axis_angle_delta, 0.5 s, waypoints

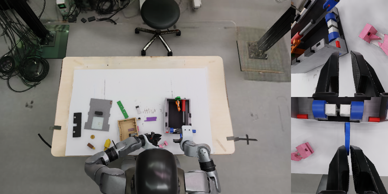R 174 -156 61, 33 6 -94, 0 -100 -7, 5. L 185 -46 61, 24 -81 -54, -72 22 -66, 14. Camera 65 38 1115, 31 -1 -95, -1 -100 1

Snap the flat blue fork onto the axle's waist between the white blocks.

right position: 0.1 1.6 -2.3; rotation: -0.83 0.30 -0.48 4.4; gripper: 0.0
left position: -0.4 -0.3 0.0; rotation: -0.12 -0.73 -0.68 0.6; gripper: 1.4
